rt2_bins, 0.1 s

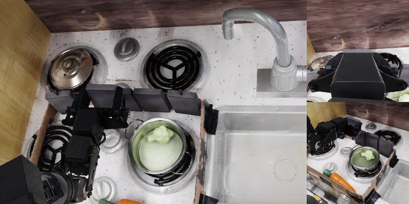R 301 81 108, 97 -1 -26, -3 -100 -7, 48. Camera 9 -191 705, 41 28 -87, 9 -96 -26

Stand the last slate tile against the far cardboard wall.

0 128 130 126 125 121 127 60
